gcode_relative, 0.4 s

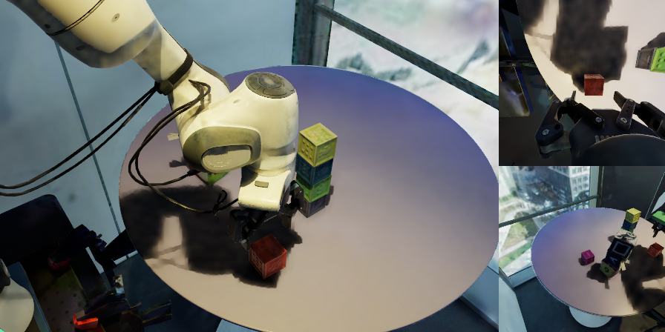R 478 -179 94, 0 0 -100, 100 -6 0, 88. Camera 128 -609 807, 42 59 -69, 81 -59 0

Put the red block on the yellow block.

G91 G1 X4.6 Y-1.1 Z-22.7 A0.0 B0.2 C0.7 S88.0
